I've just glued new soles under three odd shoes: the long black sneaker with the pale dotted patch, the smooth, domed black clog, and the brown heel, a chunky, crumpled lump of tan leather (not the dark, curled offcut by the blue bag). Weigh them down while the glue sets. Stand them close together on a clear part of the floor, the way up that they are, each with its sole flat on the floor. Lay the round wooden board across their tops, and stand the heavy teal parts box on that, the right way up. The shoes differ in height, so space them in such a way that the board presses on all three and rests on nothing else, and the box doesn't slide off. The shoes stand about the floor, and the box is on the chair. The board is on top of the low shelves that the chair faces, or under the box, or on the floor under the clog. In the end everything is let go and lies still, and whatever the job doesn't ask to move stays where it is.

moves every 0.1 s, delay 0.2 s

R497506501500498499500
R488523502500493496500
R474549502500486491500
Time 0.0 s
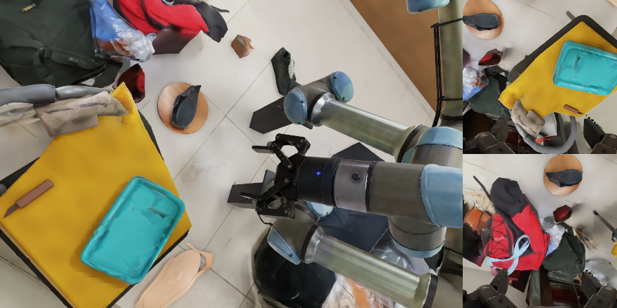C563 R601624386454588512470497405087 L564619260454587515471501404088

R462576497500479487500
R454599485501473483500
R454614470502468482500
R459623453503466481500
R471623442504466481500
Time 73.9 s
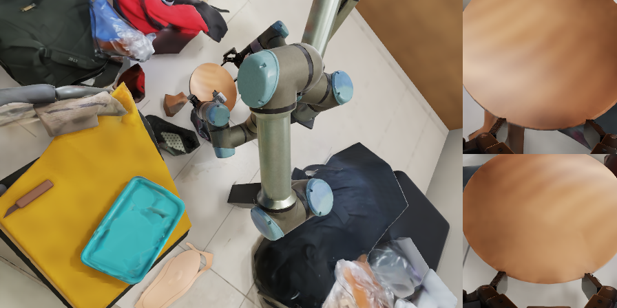C563 R629785387459585466420485558088 L596782342509593536579515440088

R496498494 L501500498501500500500
R496498494 L501501499
R497499495 L502501500
R498499496 L502501501
R498499496 L502500501
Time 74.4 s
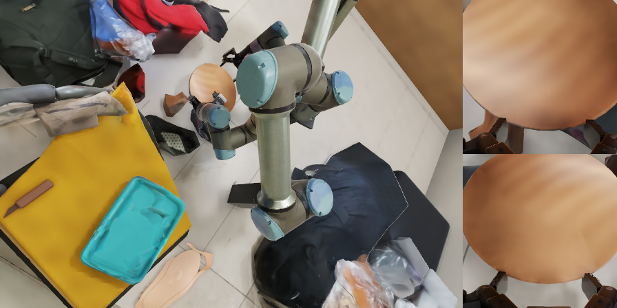C563 R628784387459585466419484557088 L596782341509593537579516441088

R498499496 L502500501
R498499496 L502500501
R498499496 L502500501
R498499496 L502500501
R498499496 L502500501
R494498492499497501500 L501500495501498499500
R489498488499495501500 L500500489501495499500
R488497487500494501500 L499500488502494499500
R489498487500495500500 L498500489502495499500
R489498486500496500500 L498500489502496499500
R490499486499496500500 L498500489501497499500
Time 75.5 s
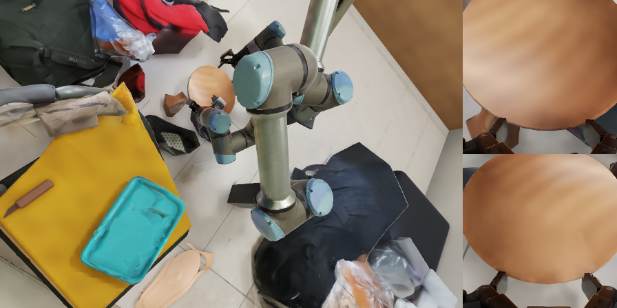C563 R625784384461585465416483552088 L595782337507592538583516446088

R490499486499496500500 L498500489501497500500
R489498485499496500500 L497501488501496500500
R490498485499496500500 L497500489502497500500
R490499486499497500500 L497500490502497499500
R490499485499497500500 L497500489502497499500
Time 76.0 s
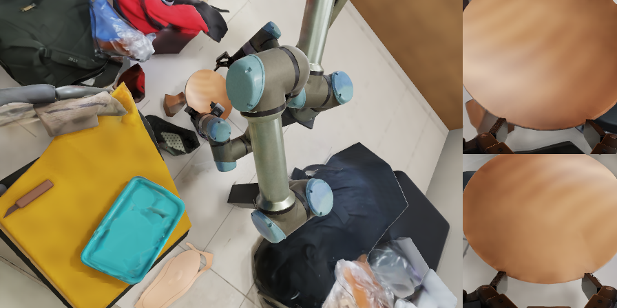C563 R620783380464586463413483546088 L594783330505592539586516452088

R490499485500497500500 L498501489501497499500
R490499485499497500500 L498500489502497499500
R490499484499496500500 L498500488502497499500
R490499485499497500500 L498500489502497499500
R491499485499497500500 L497501489501497499500
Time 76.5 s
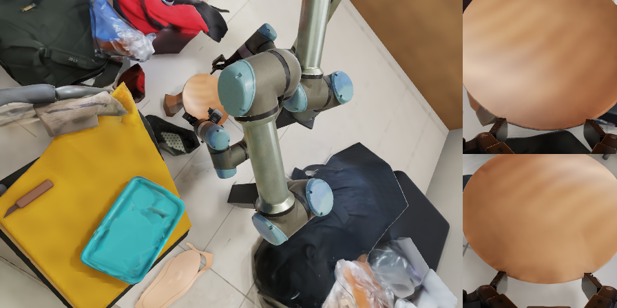C563 R616783375466586462411483542088 L592783325504591541589516456088

R491499484499497500500 L497501489501497499500
R491499484499497500500 L498501489
R491499484499497500500 L497500490502498500500
R491500484499497500500 L497500489502498500500
R492500484 L498500490
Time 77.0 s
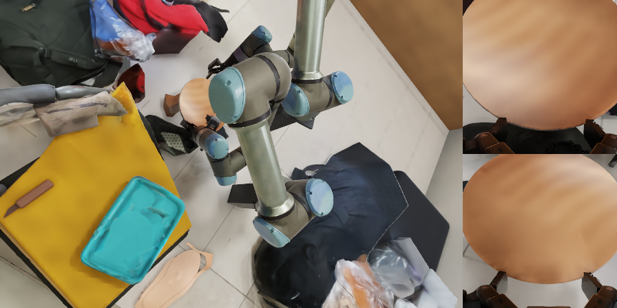C563 R612783370468586461409483537088 L590783318502591542591516461088

R493500484500498500500 L498501490502498499500
R492500483500497500500 L498501489
R492500482 L498501487502498499500
R493501482499497499500 L498501488502498500500
R493502482 L498502488
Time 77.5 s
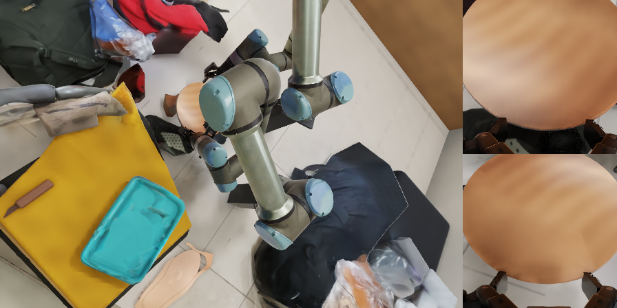C563 R609784365470587461407483534088 L589784312501590543592516464088

R493502482500498499500 L498503488502498499500
R493503483 L497503489
R493503483500498500500 L498504489502498499500
R500500500500500500500 L500500500500500500500
R500500500 L500500500
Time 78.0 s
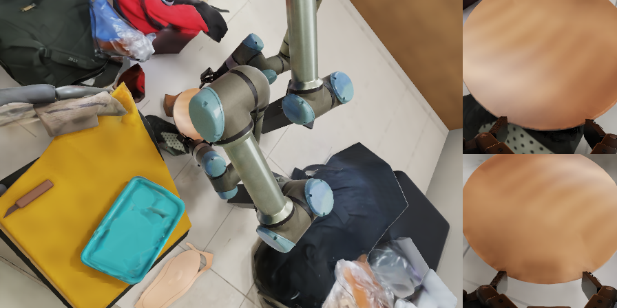C563 R606784361471587461407483532087 L588785308501589545593516467087

R504498513 L502498506
hold
hold
hold
hold
